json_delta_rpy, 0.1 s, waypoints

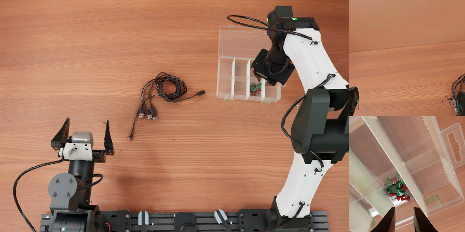R 401 -245 72, -5 0 -100, -58 -82 3, 18. L 244 240 173, 100 -3 -9, -4 -99 -13, 93. Camera 43 19 881, 30 1 -96, -1 -100 -1

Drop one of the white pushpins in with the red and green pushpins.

{"right": {"position": {"x": -26.1, "y": -53.2, "z": 11.0}, "rotation": {"roll": -0.1, "pitch": -1.2, "yaw": 13.2}, "grip": 0.19}, "left": {"position": {"x": 0.0, "y": 0.1, "z": 0.2}}}
